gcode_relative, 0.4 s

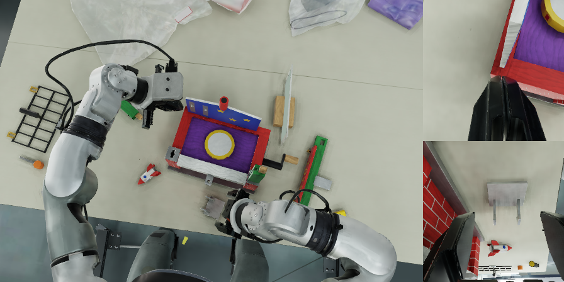R 193 -34 50, 10 40 -91, -97 23 0, 55. L 382 97 102, 10 -63 -77, -99 -15 0, 0. Camera 141 -16 837, 24 4 -97, 17 -98 0

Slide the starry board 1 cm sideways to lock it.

T1 G91 G1 X-0.3 Y0.0 Z0.1 A0.0 B0.0 C0.0 S55.8
T2 G91 G1 X0.7 Y-9.5 Z1.3 A-0.2 B-0.3 C-0.1 S0.0
